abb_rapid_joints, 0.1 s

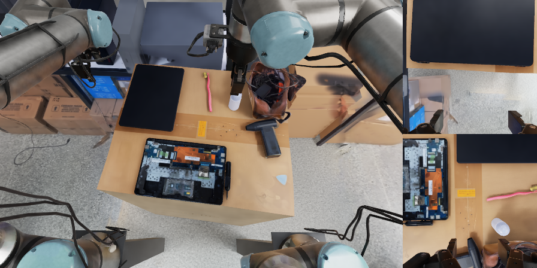R joints 99 -91 101 -100 -90 105, 451 -99 265, 0 0 -100, 99 -11 0, 60. L joints 84 -70 97 -114 -92 -91, 595 364 135, -4 -4 -100, -100 8 4, 87. Camera 73 -8 769, 41 0 -91, 1 -100 0
T_ROB_R: MoveAbsJ [98.9,-91.1,101.3,-100.2,-90.0,105.5], vmax, fine, tool0;
T_ROB_R: g_MoveTo 60.1;
T_ROB_L: MoveAbsJ [84.0,-70.3,96.6,-114.2,-92.3,-91.4], vmax, fine, tool0;
T_ROB_L: g_MoveTo 86.7;

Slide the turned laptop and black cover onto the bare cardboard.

T_ROB_R: g_MoveTo 59.6;
T_ROB_L: MoveAbsJ [83.1,-71.8,98.7,-117.0,-89.9,-90.2], vmax, fine, tool0;
T_ROB_L: g_MoveTo 87.5;
